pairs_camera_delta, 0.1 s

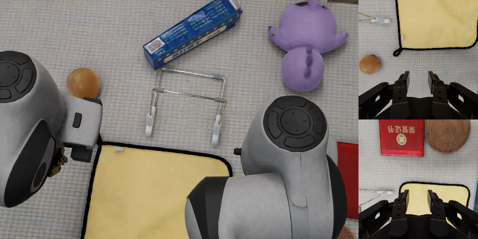R 132 97 902, 2 29 96, -11 95 -28, 32. L -200 47 920, -1 29 96, -16 94 -29, 32. Camera 1103, 0 -30 -96

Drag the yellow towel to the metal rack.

R: position x=-29 y=-11 z=+37 rotation rx=-0.9 ry=-0.9 rz=+0.8 grip=-1 | L: position x=+20 y=+1 z=+33 rotation rx=-1.0 ry=+0.5 rz=-1.6 grip=+1
